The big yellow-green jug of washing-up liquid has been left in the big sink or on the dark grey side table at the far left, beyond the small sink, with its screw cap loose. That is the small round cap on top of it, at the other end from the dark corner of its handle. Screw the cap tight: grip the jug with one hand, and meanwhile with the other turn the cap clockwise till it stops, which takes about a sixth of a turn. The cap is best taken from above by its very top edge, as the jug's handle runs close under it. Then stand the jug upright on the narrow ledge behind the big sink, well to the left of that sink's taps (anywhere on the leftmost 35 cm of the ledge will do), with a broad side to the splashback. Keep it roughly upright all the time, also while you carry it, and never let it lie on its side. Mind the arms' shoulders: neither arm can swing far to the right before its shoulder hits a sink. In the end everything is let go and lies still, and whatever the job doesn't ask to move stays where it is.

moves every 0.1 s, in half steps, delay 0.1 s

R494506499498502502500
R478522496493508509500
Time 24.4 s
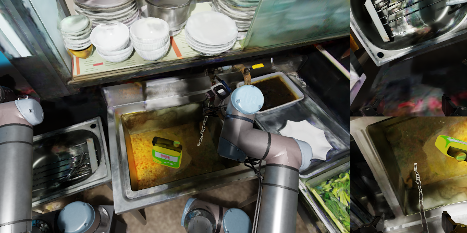C557 R551670364501589545400499505088 L362666373501587549400500503088

R453546487484516517500
R428572479475524526500
R405594466467534531500
R390610455461540532500
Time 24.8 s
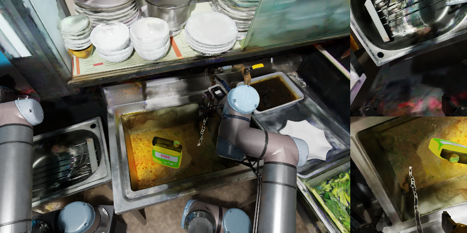C557 R546675363498591540401493510088 L362666373501587549400500503088

R385614444457544530500
R390610437455544526500
R404598438460540518500
R427574449467530513500
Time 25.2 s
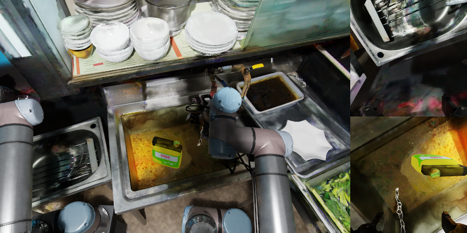C557 R533688357491596525406484529088 L362666373501587549400500503088

R451550463477520508500
R472530477485512505500
R487516489492506501500
R492508495
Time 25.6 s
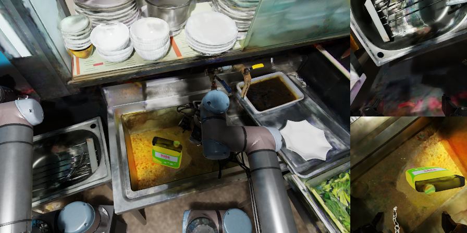C557 R526695352490598516410484540088 L362666373501587549400500503088

R496504498
hold
hold
hold
